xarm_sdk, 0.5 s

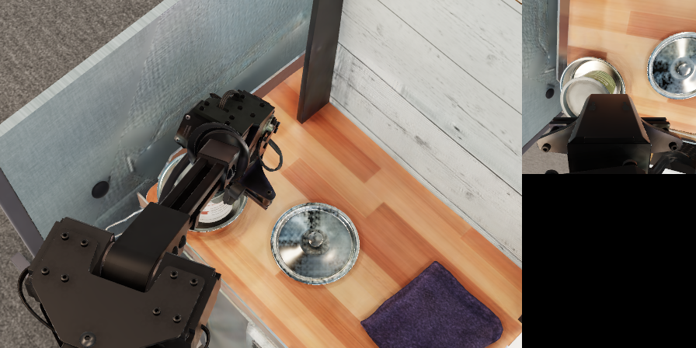R 238 169 81, -5 16 -99, 21 -96 -16, 8. Camera 17 -147 852, 30 35 -89, 76 -65 0
arm.set_servo_cartesian([238.1, 168.5, 80.6, -170.5, 0.9, 12.3])
arm.set_gripper_position(140)

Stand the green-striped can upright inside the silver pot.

arm.set_servo_cartesian([235.3, 171.4, 67.0, -170.5, 1.0, 12.8])
arm.set_gripper_position(52)
